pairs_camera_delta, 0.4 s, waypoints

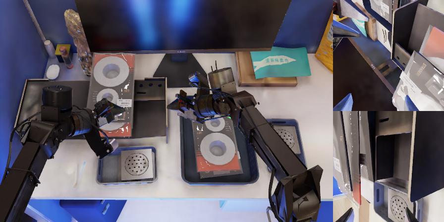R 26 -2 944, -76 10 65, 64 36 69, 50. L -137 7 864, 66 -16 73, -64 40 66, 52. Camera 1005, 0 -51 -86

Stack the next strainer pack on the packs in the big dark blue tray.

R: position x=-44 y=-29 z=+3 rotation rx=+3.8 ry=+2.2 rz=+2.7 grip=+1 | L: position x=-45 y=-16 z=-1 rotation rx=+0.8 ry=+0.7 rz=+2.5 grip=+1
